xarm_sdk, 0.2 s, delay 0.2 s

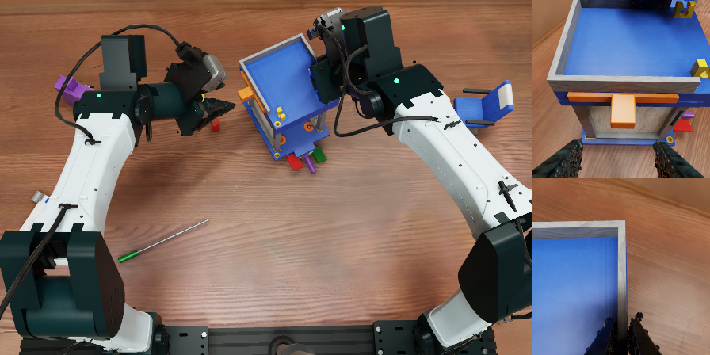R 457 -63 216, 63 31 -71, 43 -90 0, 5. L 403 108 215, 36 -78 -52, -91 -42 1, 39. Camera 18 46 899, 33 -1 -95, -3 -100 0
right.set_servo_cartesian([457.5, -63.1, 216.1, -179.8, -44.7, 25.5])
right.set_gripper_position(49)
left.set_servo_cartesian([402.9, 107.9, 215.3, 178.9, -59.0, -64.2])
left.set_gripper_position(369)

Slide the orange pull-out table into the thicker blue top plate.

right.set_servo_cartesian([457.5, -63.2, 216.1, -179.8, -44.7, 25.5])
right.set_gripper_position(24)
left.set_servo_cartesian([401.5, 109.9, 223.4, 180.9, -59.8, -66.3])
left.set_gripper_position(377)
